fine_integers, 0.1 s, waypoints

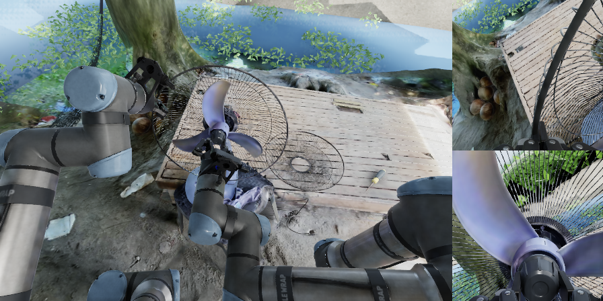R 413 62 547, 99 1 -10, -4 -87 -49, 41. L 462 249 645, 74 0 -68, -40 -81 -43, 3. Camera -55 1 1068, 63 4 -77, 8 -100 1
41343,6152,54679,-20391,5276,-18390,4102,46207,24883,64546,-25431,8223,-11200,337

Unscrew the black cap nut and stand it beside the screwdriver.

41110,6120,54782,-24066,-2563,-21873,2666,46104,24924,64547,-25438,8301,-11258,0
